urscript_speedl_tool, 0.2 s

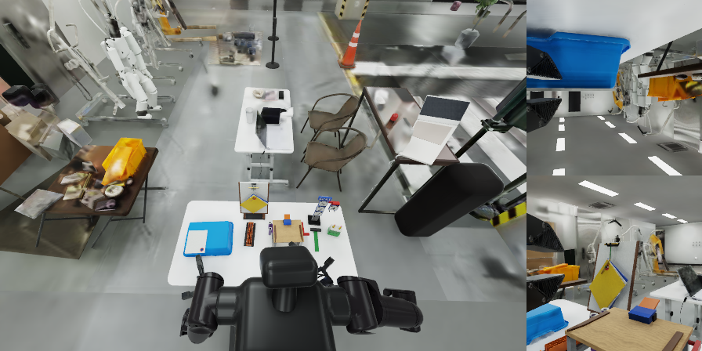R 173 1136 407, -57 9 82, 4 100 -8, 26. L -379 1341 402, -37 0 93, 1 -100 0, 23. Camera 1420, 1 79 62, 100 -2 0

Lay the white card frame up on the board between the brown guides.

speedl(in_tool([0.000, 0.000, 0.000, 0.00, 0.00, 0.00]), a=5) # right
rq_move(191) # right
speedl(in_tool([-0.005, 0.000, 0.064, -0.01, -0.17, -0.06]), a=5) # left
rq_move(196) # left
